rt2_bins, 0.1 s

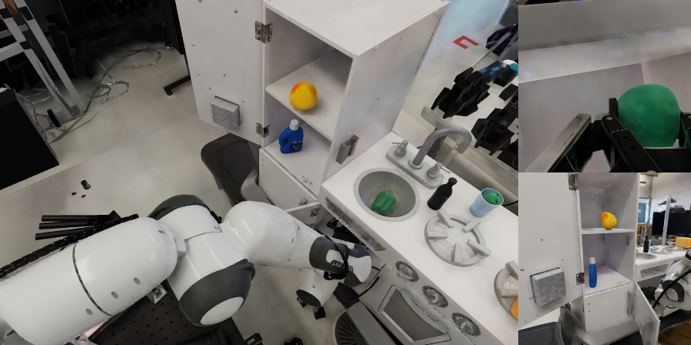R 833 27 47, 88 39 -25, -37 92 15, 46. Camera 299 -251 987, 31 51 -80, 86 -52 0

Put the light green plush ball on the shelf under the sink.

0 130 129 127 127 128 128 238
